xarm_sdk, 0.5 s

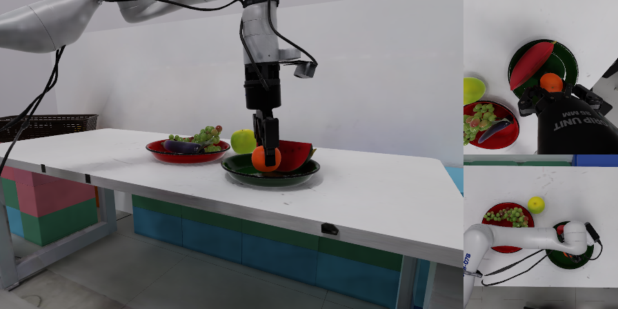R 547 -155 46, 7 -4 -100, -50 -86 0, 63. Camera 99 -639 203, 57 79 -22, 81 -59 0
arm.set_servo_cartesian([547.5, -155.4, 46.2, -179.8, -4.4, -30.2])
arm.set_gripper_position(639)

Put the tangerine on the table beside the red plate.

arm.set_servo_cartesian([503.7, -96.5, 124.9, -179.8, -4.9, -30.2])
arm.set_gripper_position(231)
